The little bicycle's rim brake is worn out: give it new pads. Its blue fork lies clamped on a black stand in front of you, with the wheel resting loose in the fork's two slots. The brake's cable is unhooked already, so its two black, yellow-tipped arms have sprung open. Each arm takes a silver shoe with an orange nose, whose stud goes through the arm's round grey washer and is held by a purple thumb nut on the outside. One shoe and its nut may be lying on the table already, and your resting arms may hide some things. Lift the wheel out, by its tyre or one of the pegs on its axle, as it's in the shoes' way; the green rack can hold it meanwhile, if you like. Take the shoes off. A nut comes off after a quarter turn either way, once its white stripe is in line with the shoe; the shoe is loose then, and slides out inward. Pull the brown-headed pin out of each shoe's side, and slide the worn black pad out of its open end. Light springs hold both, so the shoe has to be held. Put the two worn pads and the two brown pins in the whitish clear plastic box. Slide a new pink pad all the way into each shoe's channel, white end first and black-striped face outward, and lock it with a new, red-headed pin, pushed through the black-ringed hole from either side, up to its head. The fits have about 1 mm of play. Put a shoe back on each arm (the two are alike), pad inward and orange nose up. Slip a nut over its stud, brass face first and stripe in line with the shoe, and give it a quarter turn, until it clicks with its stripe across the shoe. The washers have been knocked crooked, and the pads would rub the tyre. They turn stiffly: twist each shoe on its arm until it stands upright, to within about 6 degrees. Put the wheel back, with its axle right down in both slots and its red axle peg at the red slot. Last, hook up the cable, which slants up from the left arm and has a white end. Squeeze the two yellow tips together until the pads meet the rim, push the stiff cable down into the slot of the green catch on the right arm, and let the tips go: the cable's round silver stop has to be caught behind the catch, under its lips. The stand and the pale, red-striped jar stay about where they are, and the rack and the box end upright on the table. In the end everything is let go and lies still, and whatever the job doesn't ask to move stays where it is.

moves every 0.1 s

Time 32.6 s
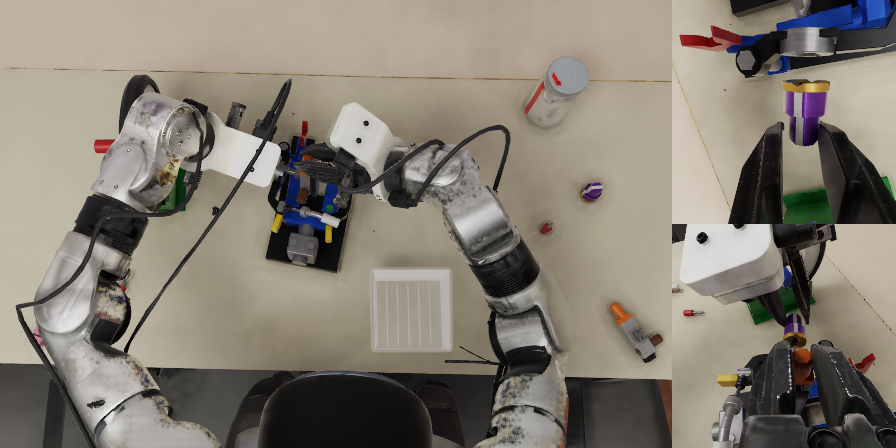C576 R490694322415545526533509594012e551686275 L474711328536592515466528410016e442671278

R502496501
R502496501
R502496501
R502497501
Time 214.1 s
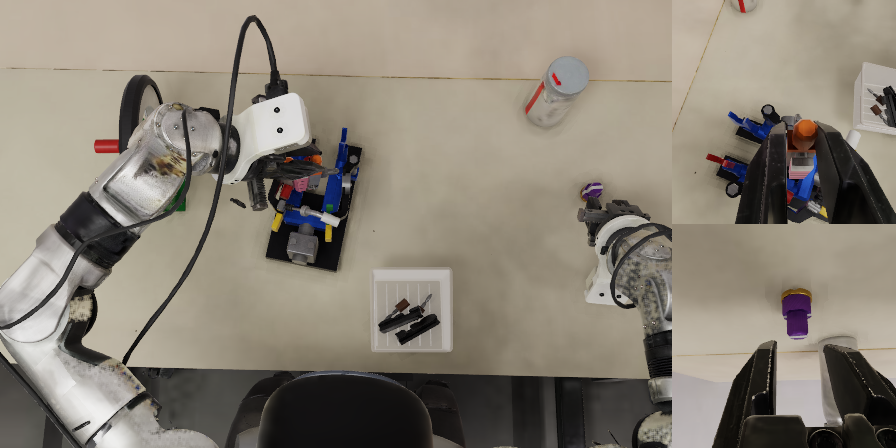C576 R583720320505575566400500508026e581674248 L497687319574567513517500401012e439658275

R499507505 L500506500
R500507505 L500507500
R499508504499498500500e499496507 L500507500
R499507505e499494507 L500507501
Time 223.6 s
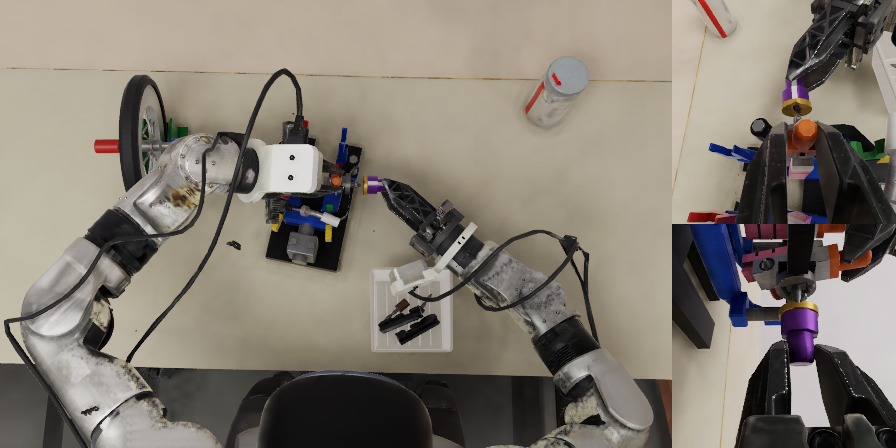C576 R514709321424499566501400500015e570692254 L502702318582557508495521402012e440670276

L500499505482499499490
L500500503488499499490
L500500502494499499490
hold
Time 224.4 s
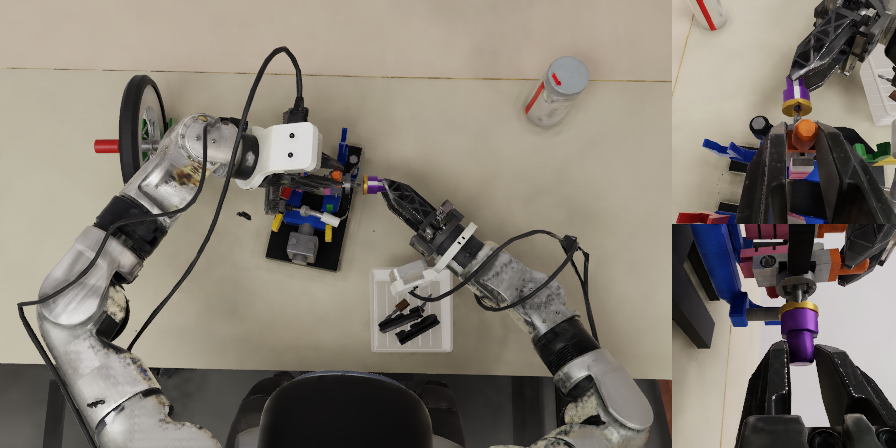C576 R514709321424499566501400500015e570692254 L502702319582557502496509401012e443670278

hold
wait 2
R498500500 L501500500
R495500500 L502500499500501499490
R493500500
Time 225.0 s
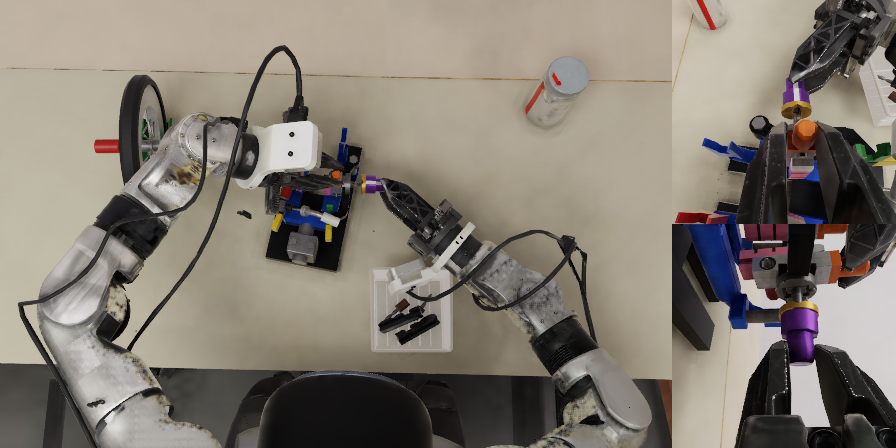C576 R513709321425499566501400500015e569692254 L502702320582557501496508400012e443670279

R492500500
R492501500 L502500499
R490500499 L502500499
R500500500500500500490 L500500500500500500490
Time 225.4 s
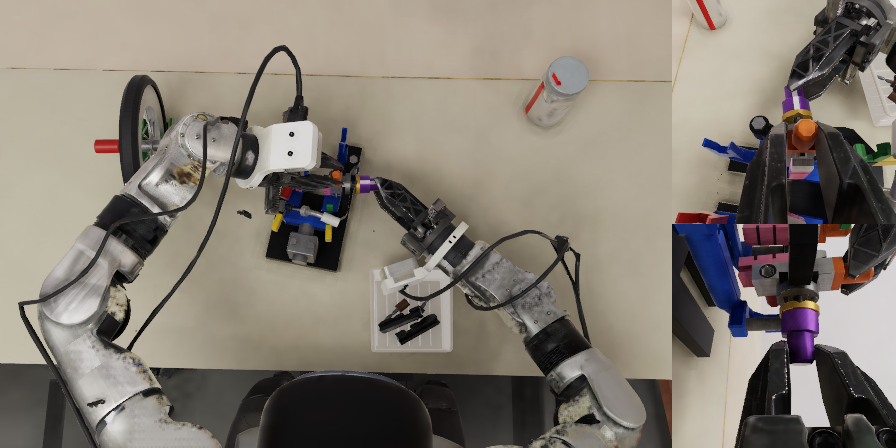C576 R512709321425499567502400501015e568693255 L502702320582557501496508400012e443670279

R500500500
hold
hold
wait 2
R500499500502503499490 L500500500500501500490
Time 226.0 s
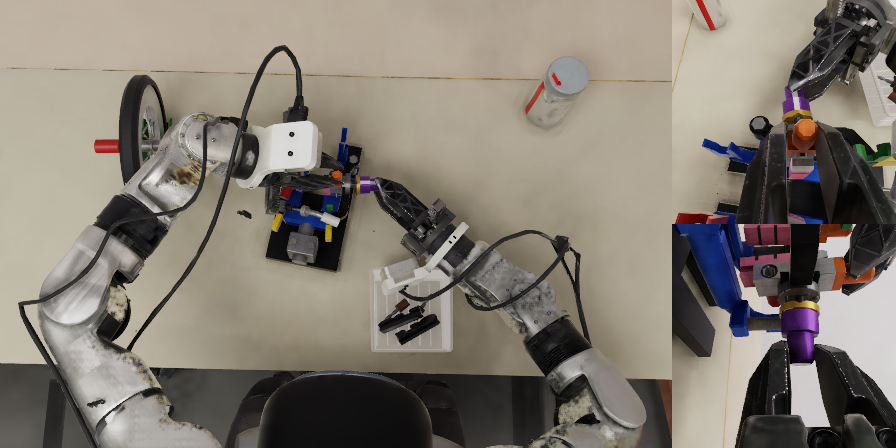C576 R512709321426499567502400501015e568693254 L502702320582557501496508400012e443670279

R500499500505505498490 L501500500500502499490
R500499499504504497490
R499498500503502498490
R498499500
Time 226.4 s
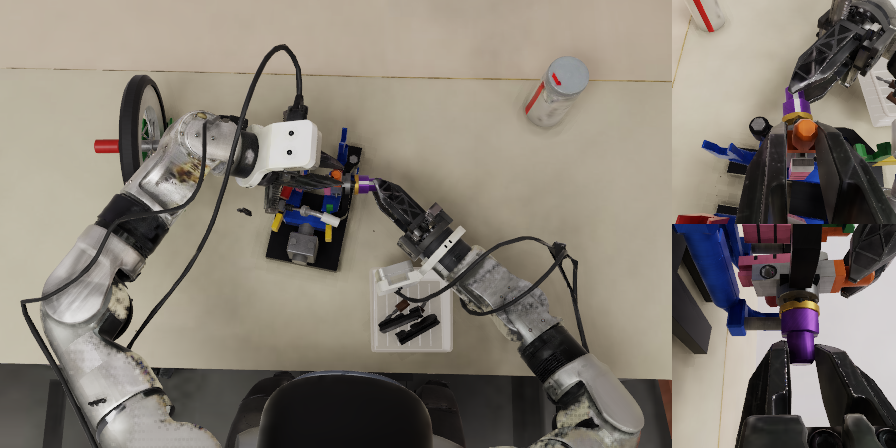C576 R512709321428498569500400498015e568694253 L502702320582557500495508400012e444670279

R497500500
R497500500
R497500500
R497500500
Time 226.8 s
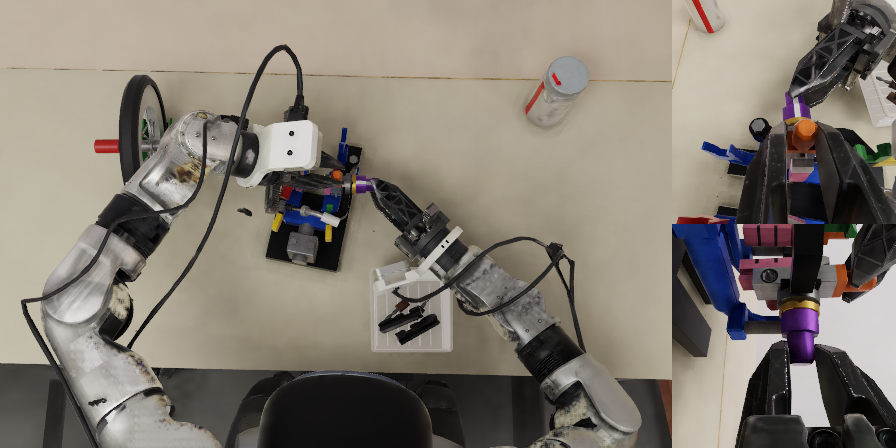C576 R511709321428498570500400497015e568694253 L502701320583556500494508401012e444670279

R497500500
hold
hold
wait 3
R500500500
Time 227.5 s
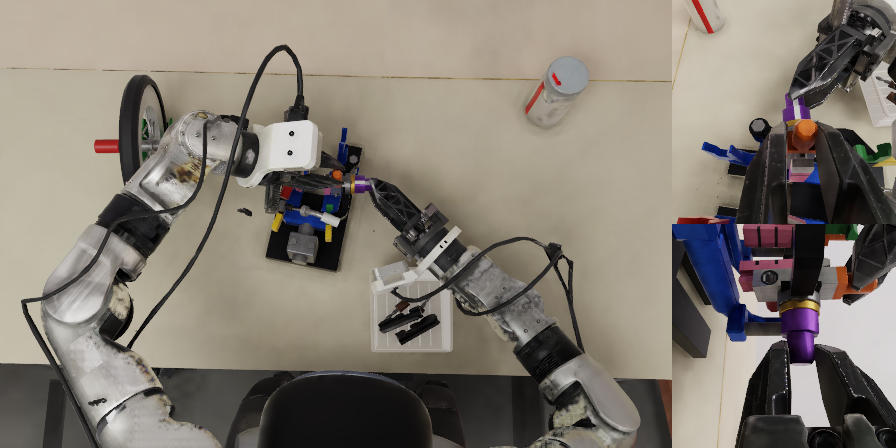C576 R510709321428498570500400497014e568695253 L502701320583556500494508401012e444670279

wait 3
R500500499496500500490 L500500500500500499490
R500500499492500500490 L499500500500500498490
R500501499484500500490
R500501499480500501490
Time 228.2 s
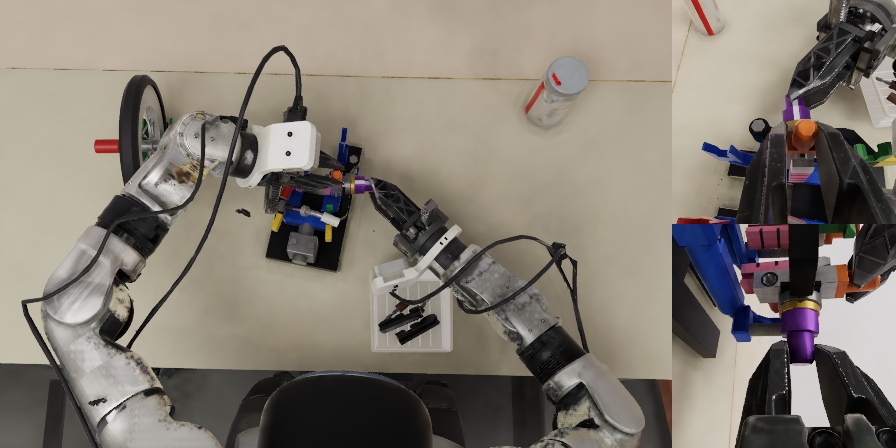C576 R510709321429506570499400508014e569694253 L502702320583555500494509401012e444671279

R500501499477500501490
R500500499477500500490
R500500499476500500490
R500501499476500500490
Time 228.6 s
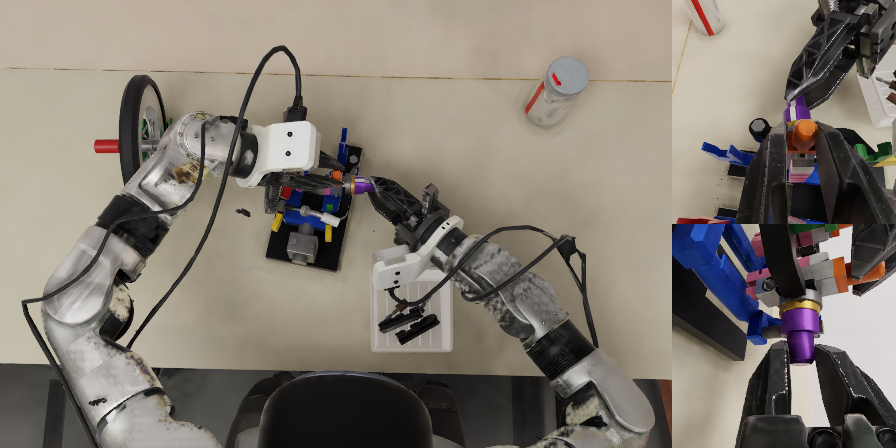C576 R510709321429525566499406535014e570691254 L502702320583555500494509401012e444671279

R500501499476500501490
R500501499476500501490
R500501499476500501490
R500501498476500500490
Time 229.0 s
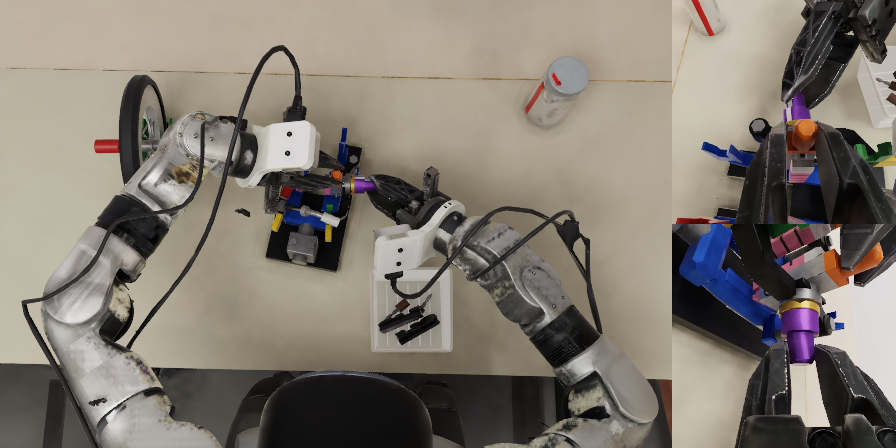C576 R510710321429542556500420559014e570689257 L502702320584555500494509401012e444671279

R500501498484500501490
R500501498492500501490
hold
hold
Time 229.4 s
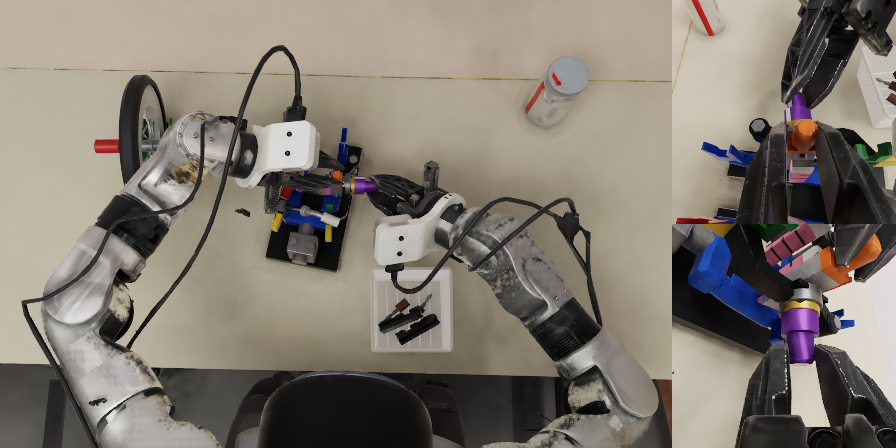C576 R510710320429546552501426567014e570688259 L502702320584555500494509401012e444671279

hold
R500499499491499500490
R500499499484499500490
R500499499479500500490
R500500498478500501490
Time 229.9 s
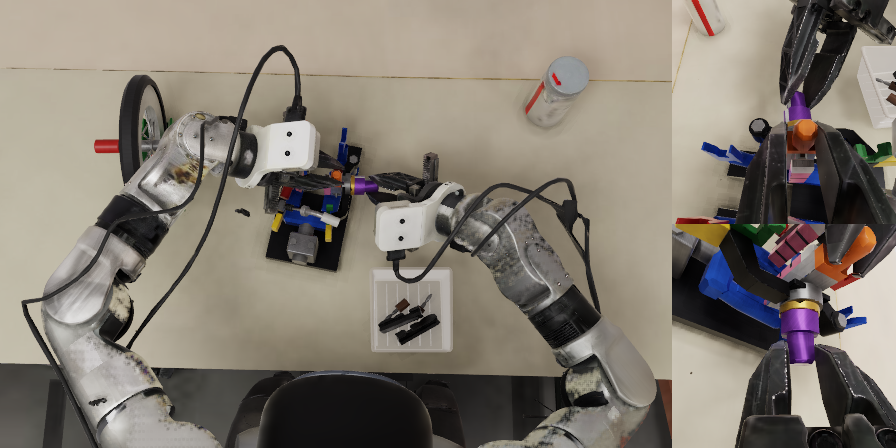C576 R510710320429556543500439579014e569686262 L502702320584555500494509401012e444671279

R501500498478501501490
R500500498478500501490
R500500499477500501490
R500500499477500500490
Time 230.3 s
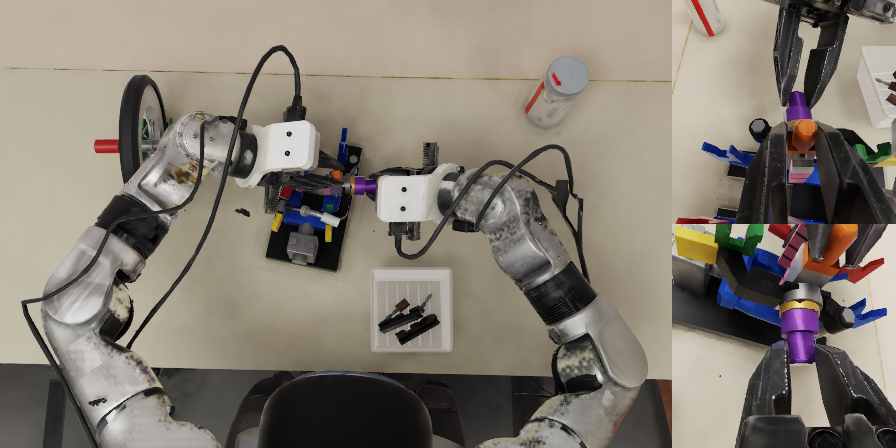C576 R510710320428564526501463593014e566684267 L502701319584555500494509401012e444671279

R501500499478501500490
R501500498478501500490
R501500498478501500490
R500499499477500500490
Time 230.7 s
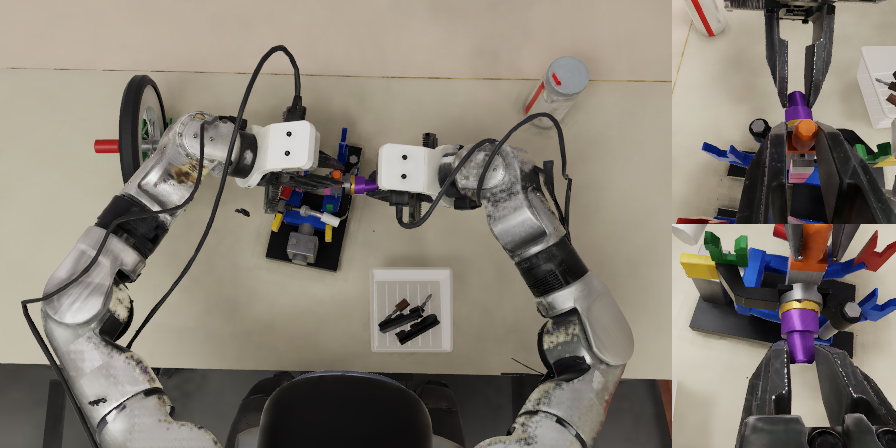C576 R510710319428569509502488599014e562681272 L502701319584555500494509401012e443671279

R501499499485500500490
R501500499493500501490
hold
hold
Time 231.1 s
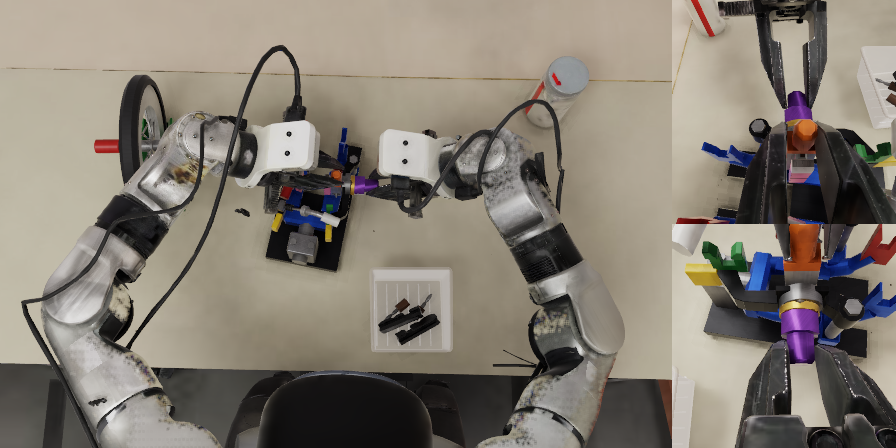C576 R510710319428569503502497600014e560680274 L502701319584555500494509401012e443671279

hold
R500499500499500500515 L501500500500499499490
R500500500499500501515 L501500500500498498490
R500500501500500501511
R500499502
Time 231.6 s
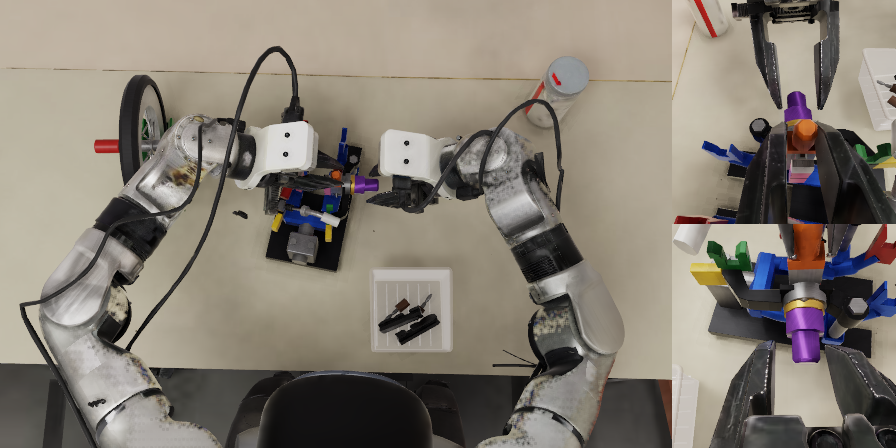C576 R510710319427568501501499600028e560680274 L502701320584554501496509400012e443671278

L501500501496500500490
L501499502492500500490
L500500503490500500490
L500500503489500499490
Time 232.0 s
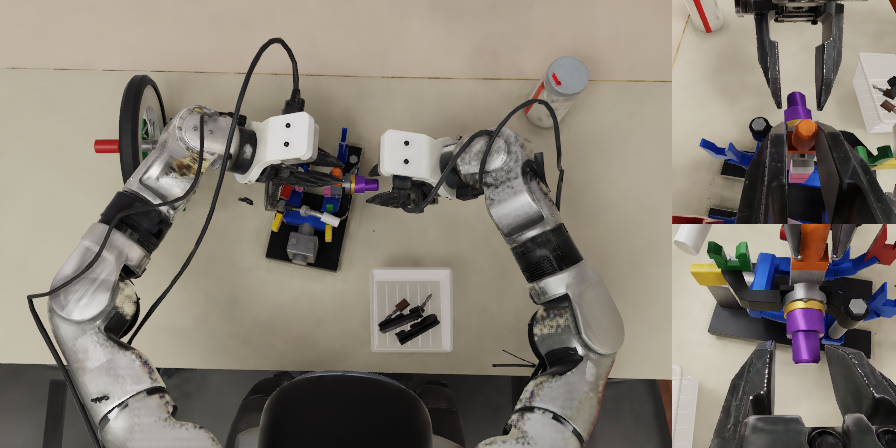C576 R510710319427568501501499600028e560680274 L502701320584554497496500400012e445671280

L500500502493500500490
L501500502496500500490
hold
hold
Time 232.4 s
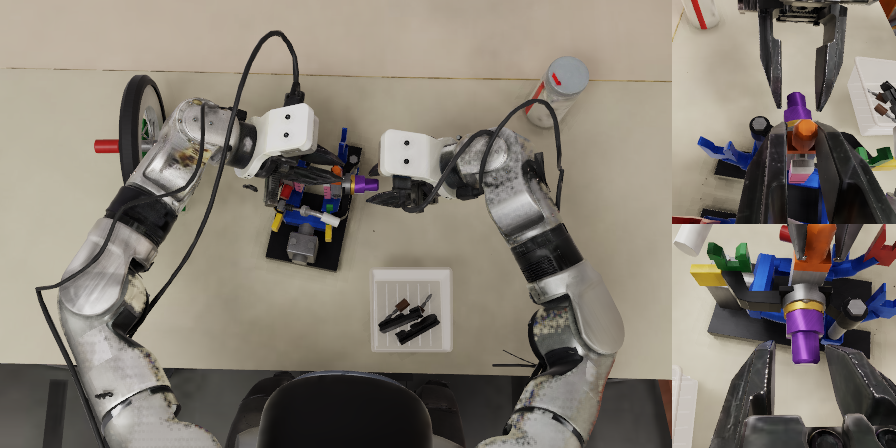C576 R510710319427568502501499600028e560680274 L502701321584553494496495400012e447671281

L501500500500500500518
L501500500500500500518
L500501500500500501513
L498503499
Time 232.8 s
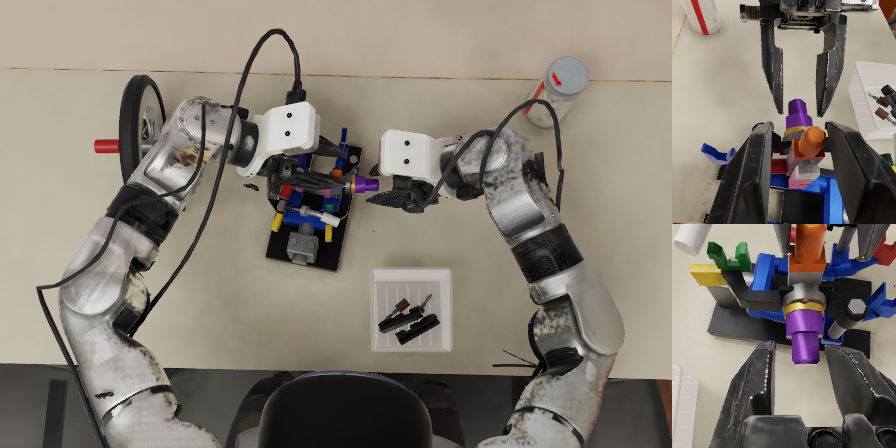C576 R510710319427568502501499600028e560680274 L503701321585552494495496400028e447671281

L498503499
L499502499
L498502500
hold
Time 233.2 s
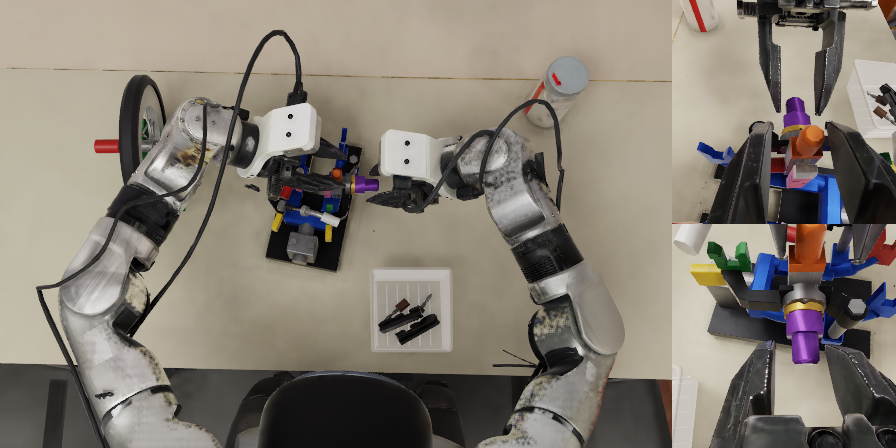C576 R510710319427568502501499600028e560679274 L503701320585553494495495400028e447671281

hold
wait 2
R508491500 L486492501501498500518
R517482500 L473484501501497499518
R513475500500504505500 L471479498502490497509
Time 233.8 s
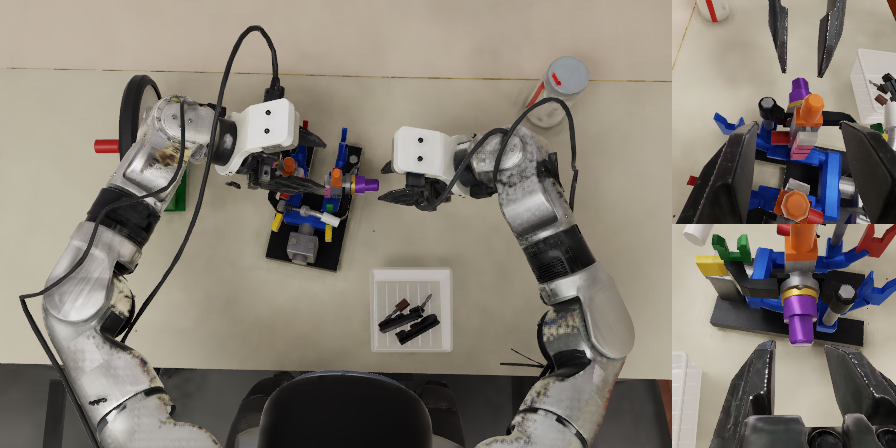C576 R515707319427568503503498600028e562678273 L496699322584555499500497400045e443669278

R502471501501508511500 L477478495504485494500
R495471501501510515500 L481480492505482493500
R495472501501512515500 L486479492505482493500
R497472499501513515500 L486478494506481492500
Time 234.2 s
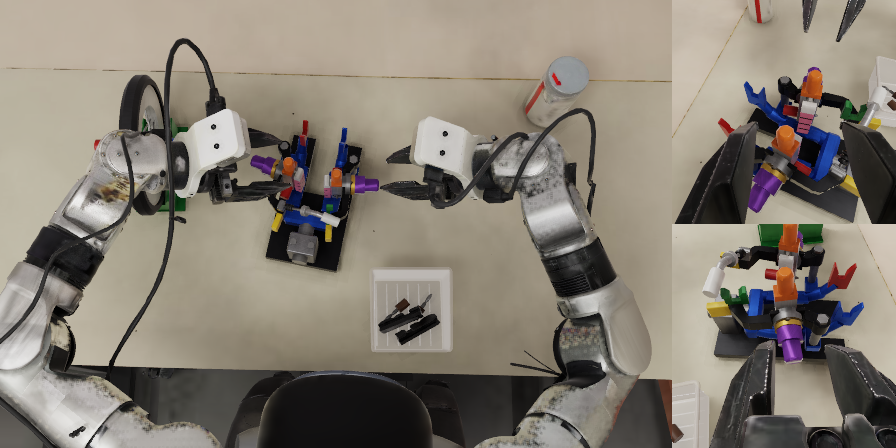C576 R514698319418556514516499599028e566679270 L486693320584550522524502403045e431665267

R499471498501513514500 L485479494506480492500
R503470495501514513500 L485481495506480492500
R506469493501515512500 L485480495507480492500
R504479494500509507500 L484483495507480492500
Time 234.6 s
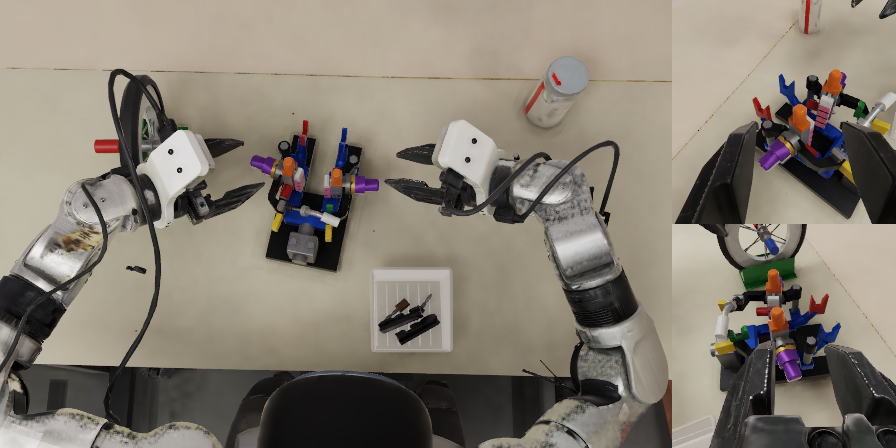C576 R516689318415543529532501595028e570681265 L477689319577543547550506413045e425659256

R500488497500504503500 L482484496507480493500
R500497500 L482486496507480493500
L481488496507479493500
L479492495506479492500
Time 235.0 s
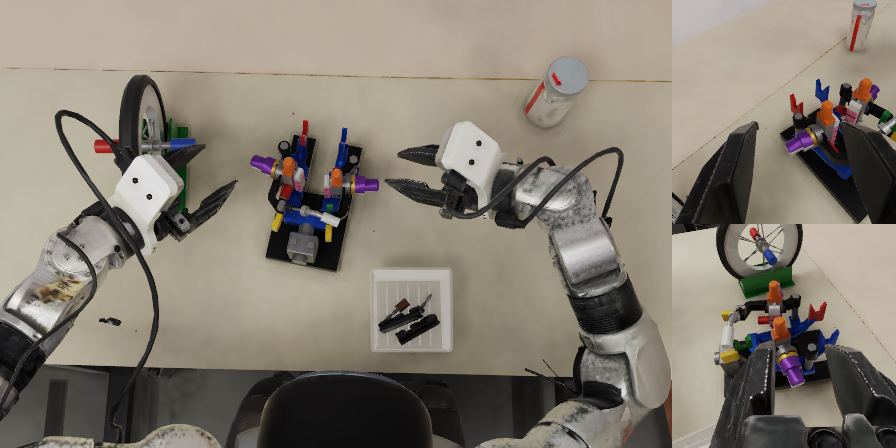C576 R515687317415542531534501594028e571681264 L469685317564534569571509430045e425652246

L479494496506479492500
L477496496506478493500
L476499495505478494500
L474501494505477494500
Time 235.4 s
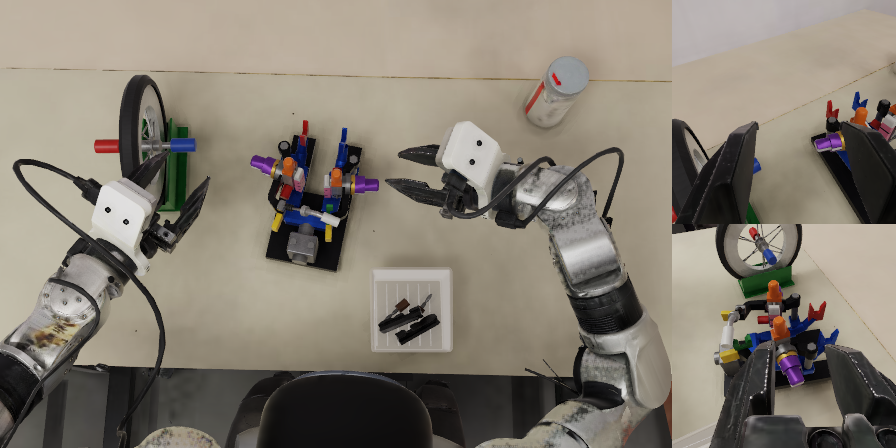C576 R516687317415542531535501594028e571681264 L461683316545524586587508452045e426648242

L474502494505478494500
L474504493505478495500
L474506493505478495500
L474510492504478495500
